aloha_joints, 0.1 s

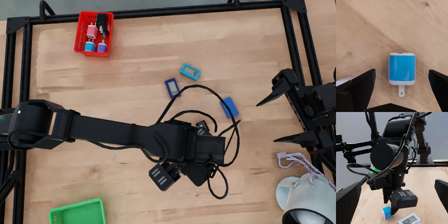R joints 16 1 2 1 -1 3, -58 -226 220, -25 97 2, 96 25 -8, 80. L joints -10 141 121 -57 11 40, -135 -48 41, -24 -17 -96, -60 80 2, 56. Camera -129 1 722, 21 -2 -98, -8 -100 0
[-0.182, 2.453, 2.105, -1.001, 0.200, 0.705, 0.70, 0.279, 0.011, 0.031, 0.014, -0.009, 0.057, 1.00]

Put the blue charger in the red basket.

[-0.187, 2.467, 2.096, -0.977, 0.198, 0.691, 0.70, 0.279, 0.011, 0.031, 0.014, -0.009, 0.057, 1.00]
